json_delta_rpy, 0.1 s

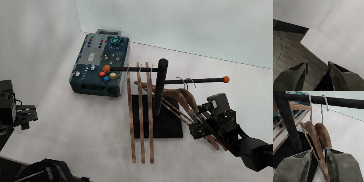R 308 -145 187, 76 41 -51, 48 -88 1, 21. L 153 440 184, 5 30 -95, 50 -83 -24, 39. Camera -88 5 835, 56 8 -82, 14 -99 0

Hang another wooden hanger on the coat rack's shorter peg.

{"right": {"position": {"x": 3.2, "y": -3.2, "z": -1.6}, "rotation": {"roll": 0.0, "pitch": 0.1, "yaw": 2.3}, "grip": 0.29}, "left": {"grip": 0.59}}
